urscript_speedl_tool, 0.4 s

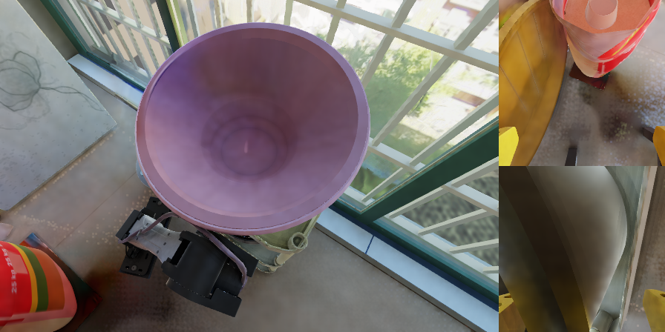R -60 834 126, 30 83 47, -48 56 -68, 77. L -512 326 -154, -48 87 11, 21 -1 98, 94. Camera 958, 0 89 46, 100 0 0

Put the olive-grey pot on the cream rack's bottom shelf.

speedl(in_tool([-0.002, 0.000, 0.001, 0.01, -0.03, 0.00]), a=5) # right
rq_move(44) # right
speedl(in_tool([0.000, 0.000, 0.000, 0.00, 0.00, 0.00]), a=5) # left
rq_move(0) # left
